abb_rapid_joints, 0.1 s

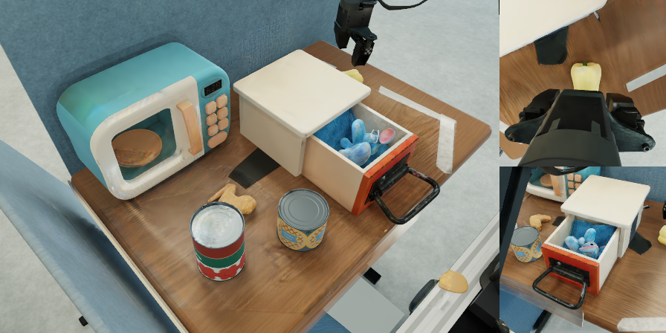R joints -20 32 -19 5 72 -90, 402 -143 88, -1 2 -100, 92 -39 -2, 50. Camera 71 377 457, 50 -43 -75, -66 -75 0
MoveAbsJ [-20.4,32.5,-19.2,5.3,72.2,-90.1], vmax, fine, tool0;
g_MoveTo 50.4;

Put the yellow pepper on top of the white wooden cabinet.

MoveAbsJ [-21.4,35.8,-21.0,4.4,71.0,-91.4], vmax, fine, tool0;
